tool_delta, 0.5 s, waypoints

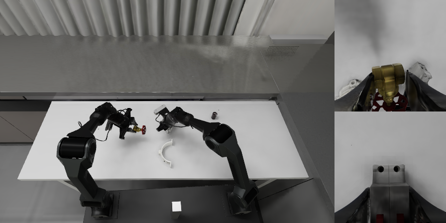R -4 912 535, -24 92 31, 76 -2 65, 37. L -173 838 466, 43 90 10, 18 -19 97, 35. Camera 956, 0 82 57, 100 -1 0

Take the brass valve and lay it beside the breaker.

R535491426501501492520 L500500500500500500465
